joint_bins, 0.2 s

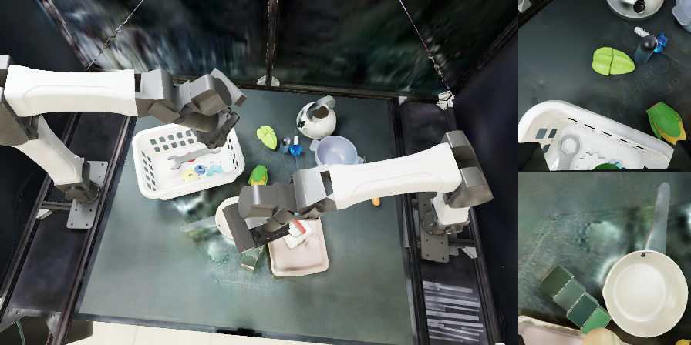R joints 14 117 99 -47 -2 -20, -67 -24 109, -10 42 -90, 87 47 12, 39. L joints 12 95 82 -47 -15 -26, 127 118 160, 38 -39 -84, -71 -71 0, 31. Camera -259 -10 832, 41 2 -91, 9 -100 2

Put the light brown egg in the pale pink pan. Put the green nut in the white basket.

116 159 166 122 121 125 112 133 118 85 161 127 130 87
